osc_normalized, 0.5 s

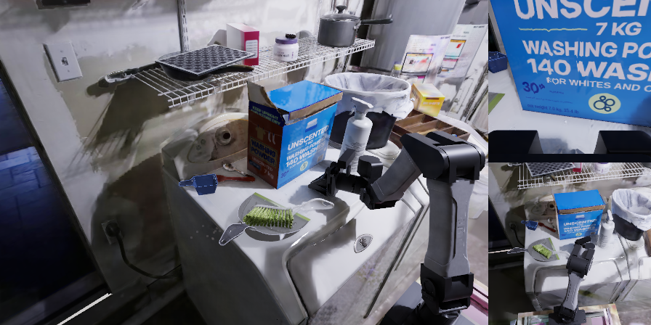R 456 -108 2, 94 29 -17, 29 -96 -4, 16. Camera 17 535 610, 65 -50 -57, -61 -79 1

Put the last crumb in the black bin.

[0.002, -0.003, -0.003, 0.007, -0.003, 0.005, 0.54]
